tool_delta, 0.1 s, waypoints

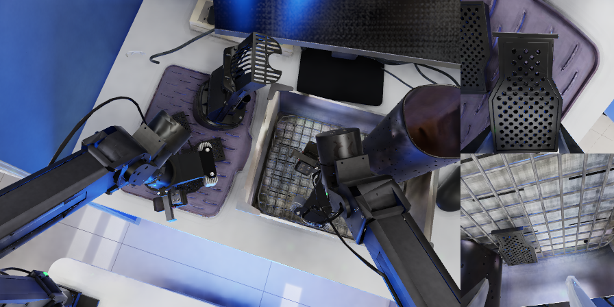R 190 675 186, 15 88 45, -89 -8 45, 65. L -116 709 159, 19 98 5, 21 1 -98, 51. Camera 771, -1 96 30, 100 1 0

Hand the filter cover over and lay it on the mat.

R497491502506499496499 L494503500499497500484
